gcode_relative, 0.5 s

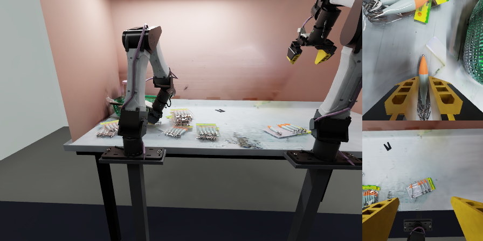R 280 -357 318, 46 -1 -89, 0 -100 2, 94. L 315 327 23, 10 50 -86, 96 18 21, 17. Camera -519 126 329, 94 4 -33, 5 -100 0

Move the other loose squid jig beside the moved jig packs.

T2 G91 G1 X-8.4 Y-23.5 Z59.7 A0.8 B1.2 C-10.7 S0.0
